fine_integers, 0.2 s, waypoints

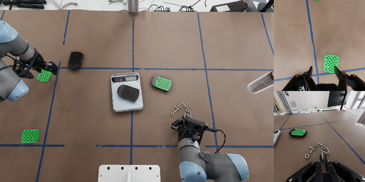R 323 -258 15, 68 -19 -71, -26 -97 1, 12. L 556 422 39, 0 -1 -100, 14 99 0, 78. Camera 192 -21 786, 33 -1 -94, 0 -100 1
32267,-25817,1491,27854,-3619,11514,1241,55601,42180,3870,2238,31314,-78,7799

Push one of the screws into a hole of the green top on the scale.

32259,-25832,1492,27849,-3604,11500,1306,56550,46286,3453,4230,31111,-80,7805
